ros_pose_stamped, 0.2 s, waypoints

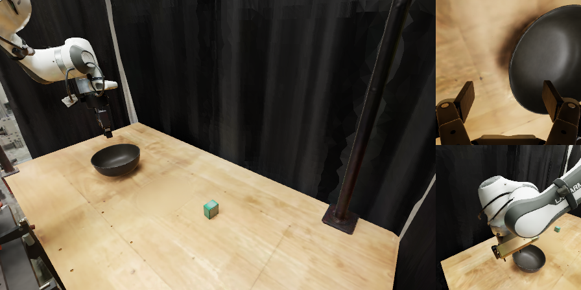R 528 352 106, -4 -26 -97, -17 -95 26, 75. Camera 296 -504 489, 61 63 -49, 71 -70 -2
pose: {position: {x: 0.5281, y: 0.3521, z: 0.1060}, orientation: {x: 0.987, y: -0.086, z: -0.009, w: 0.132}}
gripper: {position: 0.0751}

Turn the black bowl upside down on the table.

pose: {position: {x: 0.5236, y: 0.3456, z: 0.0691}, orientation: {x: 0.988, y: -0.084, z: -0.010, w: 0.126}}
gripper: {position: 0.0682}
